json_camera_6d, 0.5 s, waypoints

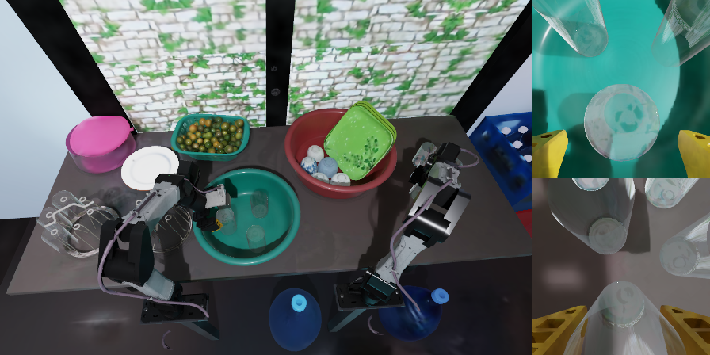R 586 22 1060, 30 19 93, 82 45 -36, 53. L -161 122 985, 56 43 71, 8 82 -56, 83. Camera 995, -3 -57 -82
{"right": {"position": [0.586, 0.022, 1.060], "rotation": [0.486, -0.874, 0.020, 0.819, 0.448, -0.359], "gripper": 0.053}, "left": {"position": [-0.161, 0.122, 0.985], "rotation": [0.822, -0.373, -0.430, 0.081, 0.825, -0.560], "gripper": 0.083}}

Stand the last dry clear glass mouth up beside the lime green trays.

{"right": {"position": [0.585, 0.037, 1.075], "rotation": [0.493, -0.869, 0.046, 0.818, 0.445, -0.364], "gripper": 0.013}, "left": {"position": [-0.148, 0.134, 1.005], "rotation": [0.826, -0.380, -0.417, 0.092, 0.820, -0.565], "gripper": 0.084}}
